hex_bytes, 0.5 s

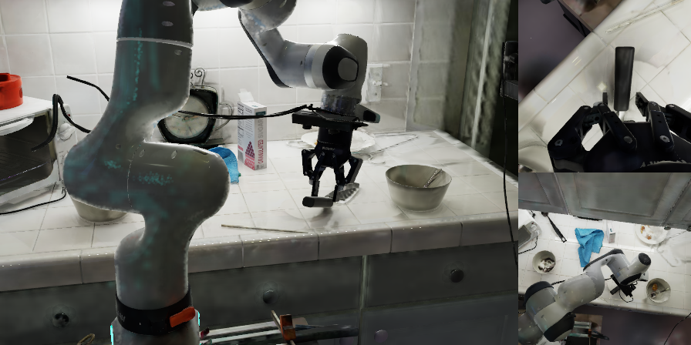R 144 536 1236, -15 95 -28, -84 3 54, 50. Camera 572, 0 36 93, 100 1 0

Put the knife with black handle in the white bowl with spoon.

7E97FE85980E7F77F77B1
